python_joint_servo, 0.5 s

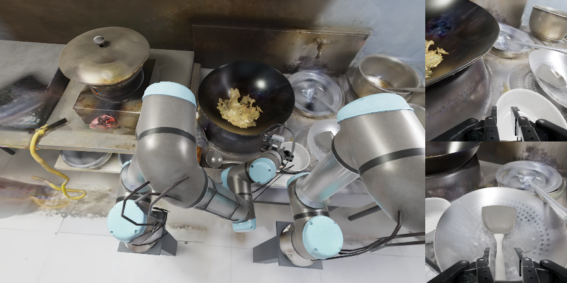R joints 7 -93 135 -109 -49 58, 342 -550 56, 63 36 -69, 50 -86 0, 39. L joints 7 -66 126 -189 -54 -231, 363 -232 53, 65 -42 -63, -40 -90 19, 24. Camera -122 42 888, 51 2 -86, 8 -100 2
right.servo_j([0.115, -1.625, 2.354, -1.904, -0.847, 1.010])
right.gripper.move(0.039)
left.servo_j([0.129, -1.148, 2.205, -3.295, -0.936, -4.028])
left.gripper.move(0.024)

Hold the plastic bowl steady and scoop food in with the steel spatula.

right.servo_j([0.112, -1.516, 2.413, -2.068, -0.848, 1.008])
right.gripper.move(0.038)
left.servo_j([0.173, -0.968, 2.145, -3.438, -0.963, -3.986])
left.gripper.move(0.023)
